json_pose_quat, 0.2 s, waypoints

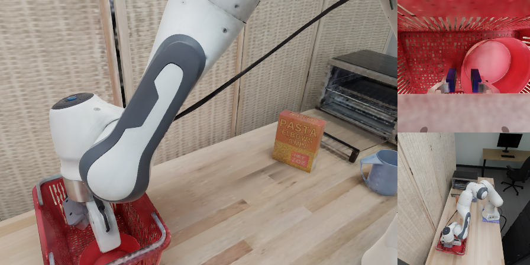R 381 450 51, -9 1 -100, -99 5 9, 23. Camera -77 519 560, 72 -47 -51, -55 -84 1
{"arm": {"position": [0.381, 0.450, 0.051], "rotation": [0.031, 0.688, -0.724, -0.036], "gripper": 0.023}}

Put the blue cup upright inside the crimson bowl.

{"arm": {"position": [0.380, 0.448, 0.053], "rotation": [0.034, 0.688, -0.724, -0.036], "gripper": 0.024}}
